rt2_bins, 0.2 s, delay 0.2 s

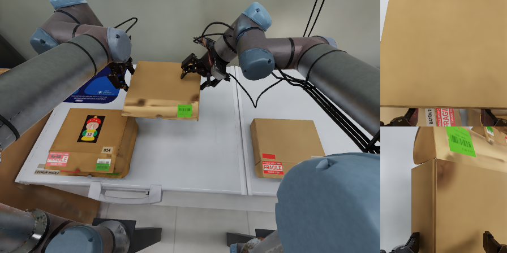R 558 36 252, 1 59 -81, 2 81 59, 88. L 562 277 238, 0 -25 -97, -100 1 0, 88. Camera 75 2 750, 50 5 -87, 6 -100 -2

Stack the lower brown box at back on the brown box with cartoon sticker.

0 110 160 128 128 128 128 0 110 160 128 128 128 128 0
